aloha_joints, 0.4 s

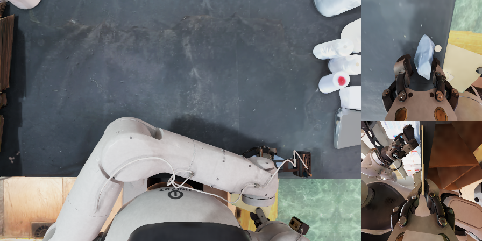R joints 4 97 -60 -113 57 -55 80, 3 -272 -1, 92 38 -5, -6 -1 -100, 3. L joints 158 117 -169 -86 -18 21 -48, 169 -292 19, 5 -42 -91, -100 -5 -4, 51. Camera 303 3 860, -1 -2 -100, 1 -100 2
[2.751, 2.041, -2.950, -1.499, -0.307, 0.375, -0.830, 0.42, 0.063, 1.699, -1.049, -1.978, 0.997, -0.958, 1.403, 0.02]

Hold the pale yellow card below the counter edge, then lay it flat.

[2.979, 2.049, -3.049, -1.528, -0.018, 0.255, -1.028, 0.30, 0.064, 1.695, -1.054, -1.979, 0.995, -0.958, 1.410, 0.00]
